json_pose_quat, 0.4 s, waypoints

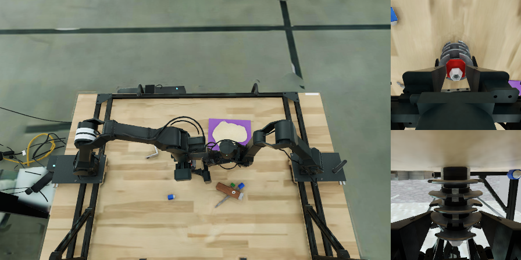R 15 45 63, -12 98 -17, -99 -12 1, 63. L 14 52 92, 2 -14 -99, 100 4 1, 31. Camera -291 4 1042, 43 1 -91, -1 -100 -1
{"right": {"position": [0.015, 0.045, 0.063], "rotation": [0.425, -0.571, 0.509, 0.484], "gripper": 0.063}, "left": {"position": [0.014, 0.052, 0.092], "rotation": [0.056, 0.690, 0.720, -0.046], "gripper": 0.031}}

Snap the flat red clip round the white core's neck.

{"right": {"position": [0.014, 0.045, 0.063], "rotation": [0.425, -0.572, 0.509, 0.483], "gripper": 0.022}, "left": {"position": [0.014, 0.049, 0.093], "rotation": [0.061, 0.689, 0.720, -0.051], "gripper": 0.042}}
